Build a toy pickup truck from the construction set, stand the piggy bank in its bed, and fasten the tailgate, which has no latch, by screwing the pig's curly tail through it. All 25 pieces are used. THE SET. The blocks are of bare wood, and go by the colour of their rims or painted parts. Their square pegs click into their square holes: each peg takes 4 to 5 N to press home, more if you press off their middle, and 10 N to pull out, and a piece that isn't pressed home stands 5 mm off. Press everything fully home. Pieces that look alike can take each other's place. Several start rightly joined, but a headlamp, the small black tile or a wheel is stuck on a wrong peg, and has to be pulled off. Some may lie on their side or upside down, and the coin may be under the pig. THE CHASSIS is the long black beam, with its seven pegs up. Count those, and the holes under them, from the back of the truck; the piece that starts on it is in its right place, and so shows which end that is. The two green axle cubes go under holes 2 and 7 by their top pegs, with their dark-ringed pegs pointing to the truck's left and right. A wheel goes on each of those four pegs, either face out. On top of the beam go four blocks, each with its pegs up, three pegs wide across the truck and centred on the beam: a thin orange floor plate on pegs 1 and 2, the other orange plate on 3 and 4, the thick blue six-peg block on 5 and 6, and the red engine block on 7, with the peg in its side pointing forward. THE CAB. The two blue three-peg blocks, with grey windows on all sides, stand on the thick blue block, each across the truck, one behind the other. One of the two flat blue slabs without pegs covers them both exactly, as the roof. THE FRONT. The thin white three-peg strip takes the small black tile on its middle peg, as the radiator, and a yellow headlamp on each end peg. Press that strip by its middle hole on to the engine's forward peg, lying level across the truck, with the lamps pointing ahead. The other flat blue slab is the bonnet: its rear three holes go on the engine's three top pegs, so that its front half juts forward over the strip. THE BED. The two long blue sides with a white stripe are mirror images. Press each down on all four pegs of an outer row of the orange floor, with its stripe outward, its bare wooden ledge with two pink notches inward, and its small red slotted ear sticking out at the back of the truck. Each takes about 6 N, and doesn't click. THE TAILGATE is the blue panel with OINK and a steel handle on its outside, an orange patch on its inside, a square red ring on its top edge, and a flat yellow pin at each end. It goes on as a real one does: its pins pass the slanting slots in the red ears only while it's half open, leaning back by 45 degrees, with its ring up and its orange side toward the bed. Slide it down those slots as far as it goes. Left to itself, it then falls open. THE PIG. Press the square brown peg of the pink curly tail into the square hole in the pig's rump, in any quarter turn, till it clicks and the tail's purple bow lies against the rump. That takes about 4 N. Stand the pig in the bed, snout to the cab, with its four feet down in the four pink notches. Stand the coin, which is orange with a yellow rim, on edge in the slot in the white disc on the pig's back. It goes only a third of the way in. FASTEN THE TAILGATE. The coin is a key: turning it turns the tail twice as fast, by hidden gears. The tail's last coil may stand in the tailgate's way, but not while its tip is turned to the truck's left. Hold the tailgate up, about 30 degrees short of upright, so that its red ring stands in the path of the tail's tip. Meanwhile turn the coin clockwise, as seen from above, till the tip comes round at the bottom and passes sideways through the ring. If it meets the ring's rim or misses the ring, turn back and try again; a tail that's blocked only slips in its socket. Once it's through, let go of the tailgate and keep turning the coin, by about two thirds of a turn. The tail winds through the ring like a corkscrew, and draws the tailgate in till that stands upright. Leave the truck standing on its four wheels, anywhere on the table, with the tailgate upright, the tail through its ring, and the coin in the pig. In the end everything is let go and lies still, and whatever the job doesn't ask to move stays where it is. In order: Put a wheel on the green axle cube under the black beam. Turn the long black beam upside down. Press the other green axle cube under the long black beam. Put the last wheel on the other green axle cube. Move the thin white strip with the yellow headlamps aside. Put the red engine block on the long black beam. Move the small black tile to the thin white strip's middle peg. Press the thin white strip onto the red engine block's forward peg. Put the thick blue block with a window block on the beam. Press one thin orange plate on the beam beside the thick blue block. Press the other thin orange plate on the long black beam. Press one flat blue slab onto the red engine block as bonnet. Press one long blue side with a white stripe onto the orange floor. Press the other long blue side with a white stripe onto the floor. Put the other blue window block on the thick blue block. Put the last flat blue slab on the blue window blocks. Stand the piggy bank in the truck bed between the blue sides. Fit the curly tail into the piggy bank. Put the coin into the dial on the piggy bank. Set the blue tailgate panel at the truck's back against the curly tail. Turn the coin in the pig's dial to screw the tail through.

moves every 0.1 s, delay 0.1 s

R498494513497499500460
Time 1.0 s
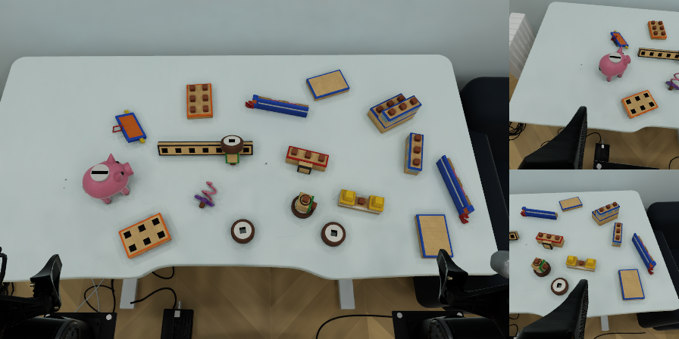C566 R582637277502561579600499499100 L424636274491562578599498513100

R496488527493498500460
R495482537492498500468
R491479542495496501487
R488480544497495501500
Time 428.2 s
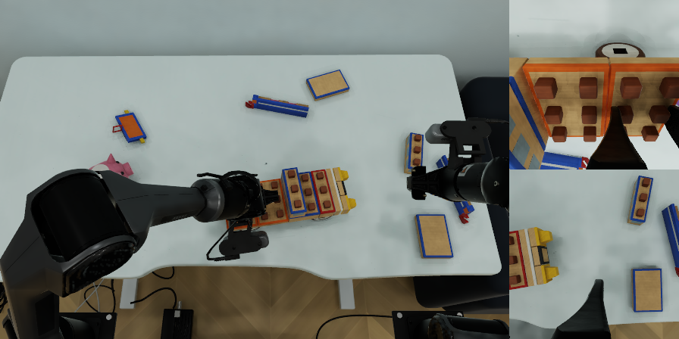C566 R583663315498593536600501502074 L495690316497597523402501482045

L498503497499499501515
L498504497499499501513
L498503498
L498503498
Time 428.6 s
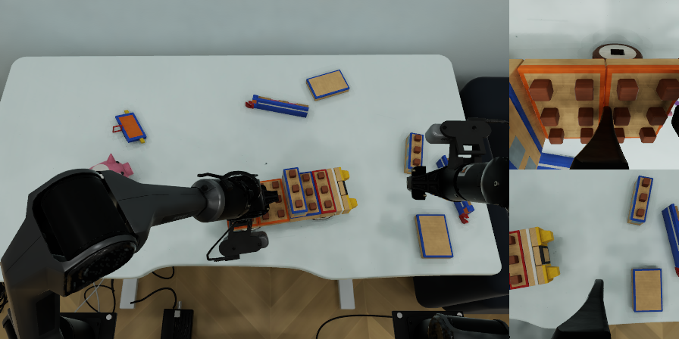C566 R583663315498593536600501502074 L495691316497597522402501482058

L497503498
L497503498
L498503498
L498503498
L498503498
L498503498
L497503498
L498503498
L498503498
L498503498
L498503498
L498503498
L498502498
L498502499
L498502499
L498502499
L498502499
L498502499
L498502499
L498502499
R502506498498494497525 L499493496
R503512497495487493525 L500485494
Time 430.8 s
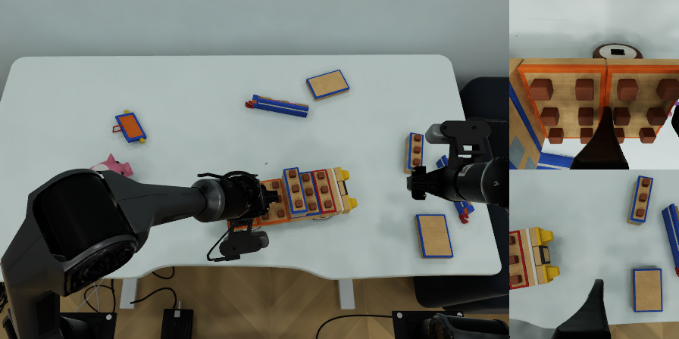C566 R583663315498593536600501502085 L495691316497597522402501482058

R505516496494482490514 L500478492
R506517495493480489500 L502471491
R506516495493479489500 L504474494
R505516495493479489500 L505481497
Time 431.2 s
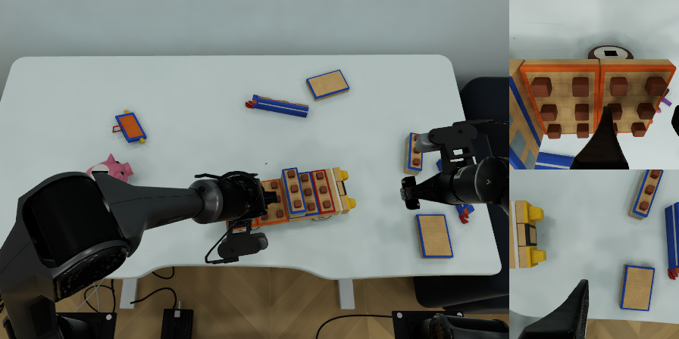C566 R585668313502596528597492522099 L493687313494598521402498480058

R505516495493479489500 L506487500
R506516495493479490500 L507489500501501497500
R506515494493479491500 L507489500501501497500
R505514494493478491500 L507489501501501497500
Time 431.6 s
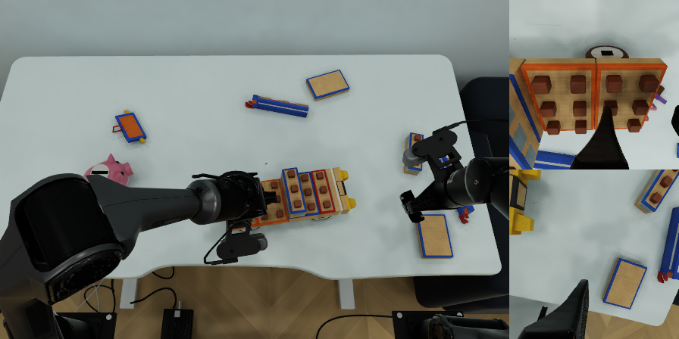C566 R588673311507597522589484543099 L493686313493598520402497480058

R505514494493478491500 L507489501501501497500
R505515494493478491500 L507488501502501497500
R505515494492478492500 L507488501502501497500
R505514494492478492500 L507489501502501497500
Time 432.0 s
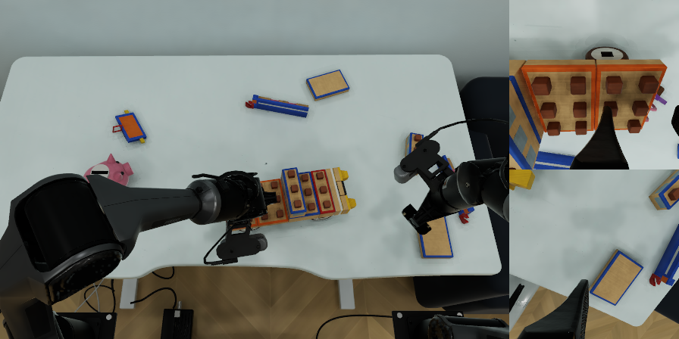C566 R590678309512598516575481564099 L493686313493598520402497481058

R505514494492478493500 L506489501502501497500
R505514494492478493500 L506489501502501497500
R505514493492478493500 L506489501501501497500
R504514493492478494500 L506490501501501497500
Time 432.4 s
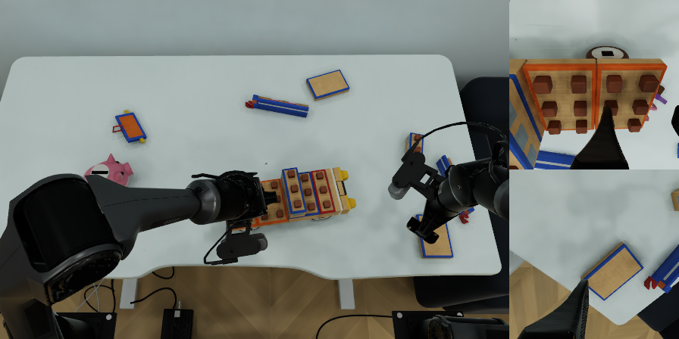C566 R592682308516598510556482581099 L493686313494598520402498481058

R504514493491478494500 L506490501502501498500
R504515493491477494500 L506490501502501497500
R505515493491477495500 L506490501502501497500
R505515493491477495500 L506490501
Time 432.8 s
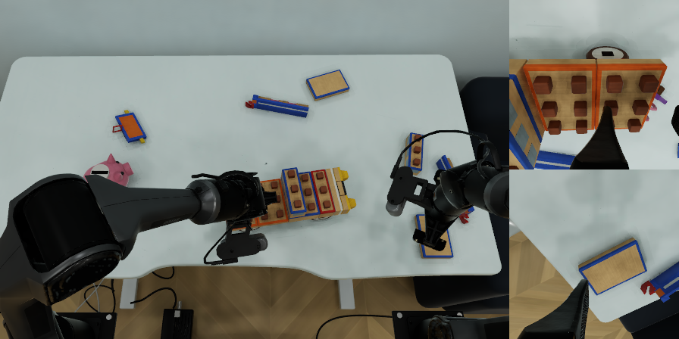C566 R594686306519598506538487592099 L493686313494598520402498481058

R505516493491478495500 L506490501
R505516492491479496500 L506490501
R503512494493485497500 L506490501
R503510495495488498500 L506490501501501497500
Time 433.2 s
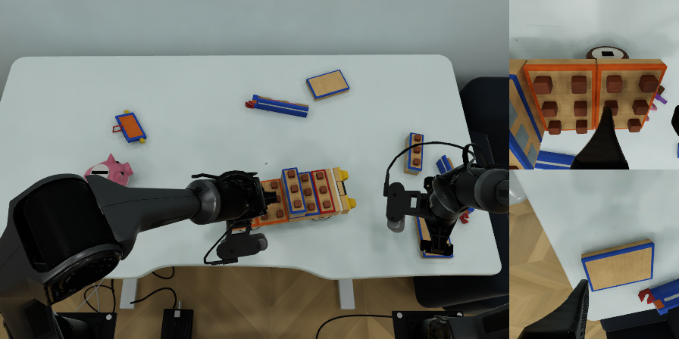C566 R596691305523597501514495599099 L494685313494598520402498481058

R503510496496491499500 L505492501
R502510496496492499500 L504495501
R502509495497493499500 L504496500
R503509495497494499500 L504496500
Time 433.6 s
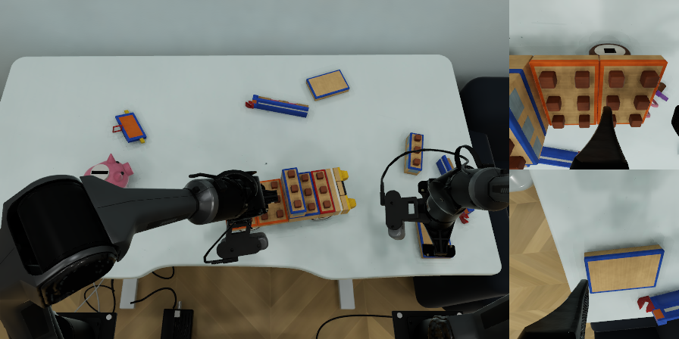C566 R597694304524597500505499600099 L494684313495598521402499481058

R503509495497494499500 L503496500
R503508496497495499500 L504496500
R503505496498498499500 L504496500
R502503496 L503496500
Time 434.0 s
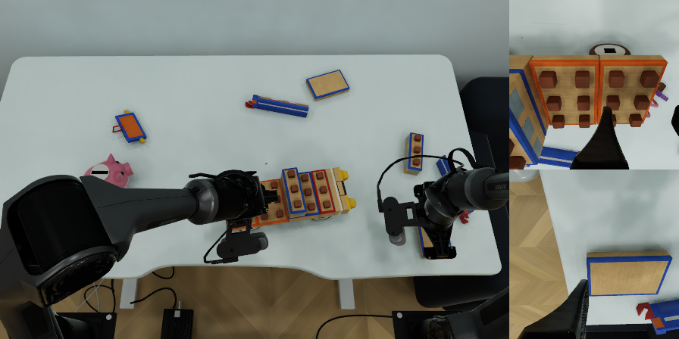C566 R597697304525597500497501600099 L494684313495598521402499481058

R502501496 L503496500
R502501496 L504496500
R502501497 L503496500
R502501497 L503496500
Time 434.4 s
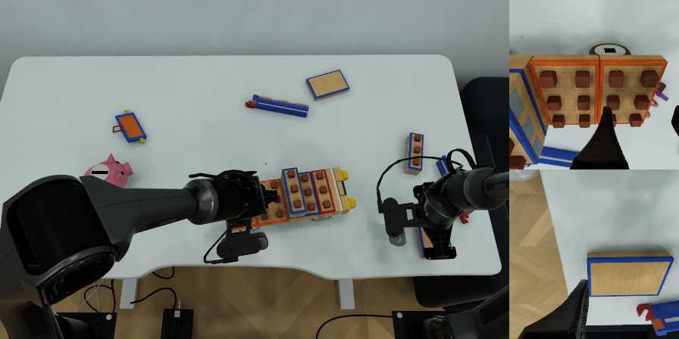C566 R597697304525597499498501600099 L494684313496598521402500481058

R502500497 L503496500
R502500497 L503497500
R502500497 L503497500
R502500497 L503497500
R502500497 L503497500
R502500497 L503497500
R501500497 L503497500
R501500498 L503497500
L503498501
L502499501
L500499500
hold
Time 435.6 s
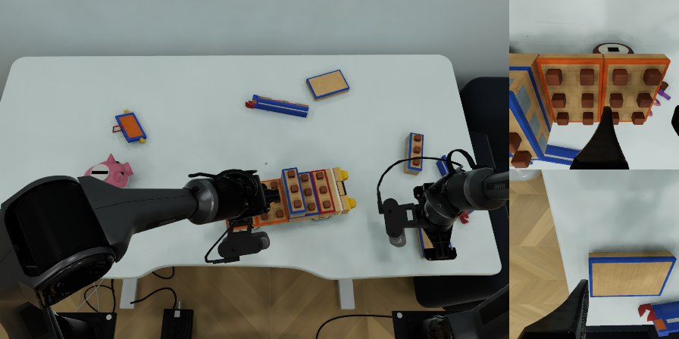C566 R597697304525597499498501600099 L495683313497598521402501482058

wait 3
R501506499
R502510499
R502513499
R501509501
R501507501
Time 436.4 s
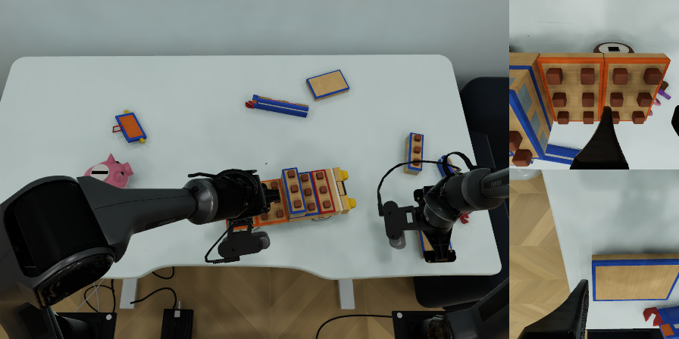C566 R598700303525597499499502600099 L495683313497598521402501482058

R501507500
R501509500499500500500
R502509499
R502509500
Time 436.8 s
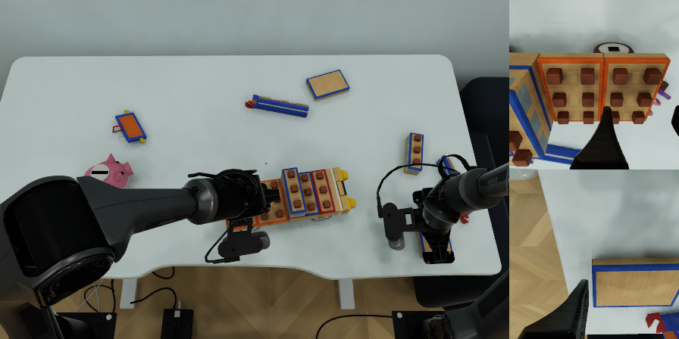C566 R599703302525597497499503600099 L495683313497598521402501482058

R501505502
R500503503
R500501503
R500501502
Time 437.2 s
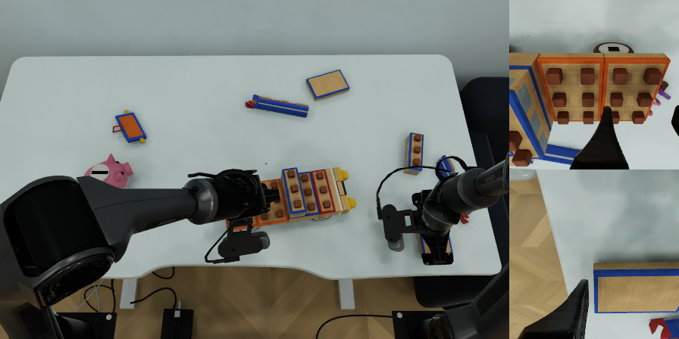C566 R599704302525597498499503600099 L495683313497598521402501482058

R500500502
R500500502
R499500502
R499500502
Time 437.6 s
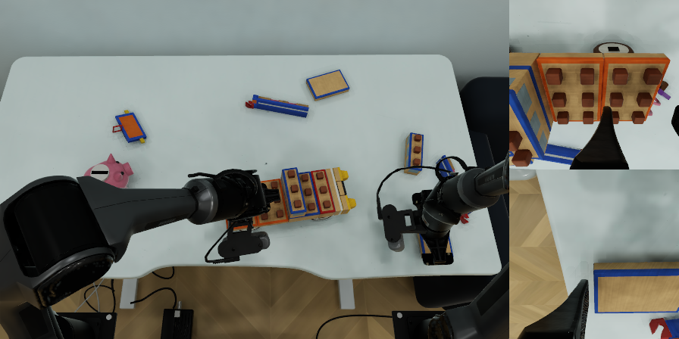C566 R599704303525597498499502600099 L495683313496598521402500481058

R499500502
R499500502
R499500502
R499500502
R499500502
R499500502
R499500502
R500500502
R500500502
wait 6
R499501501
R498501501
R498501501
hold
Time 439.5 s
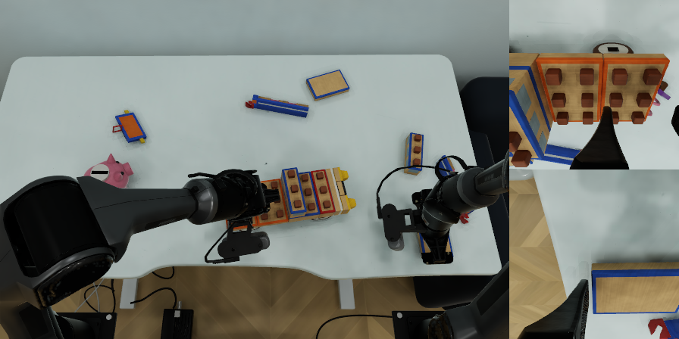C566 R599704303525597498499503600099 L495683313496598521402500481058

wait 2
R500502501
R501505501
R502507500
R502505500
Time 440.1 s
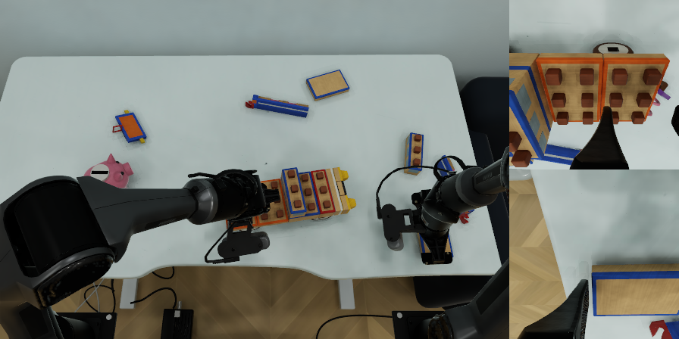C566 R599706303525597497499503600099 L495683313496598521402500481058

R501503501
hold
hold
hold
